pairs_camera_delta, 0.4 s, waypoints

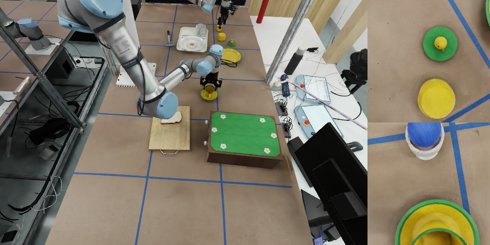R 180 -230 1301, 0 56 83, 98 17 -12, 74. L 338 -848 1661, 0 57 82, -56 68 -47, 87. Camera 1003, 0 -57 -82

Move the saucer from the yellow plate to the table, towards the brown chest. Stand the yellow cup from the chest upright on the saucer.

R: position x=+0 y=+0 z=+0 grip=+14 | L: position x=+3 y=+14 z=+16 rotation rx=-0.1 ry=+0.0 rz=+0.0 grip=+1
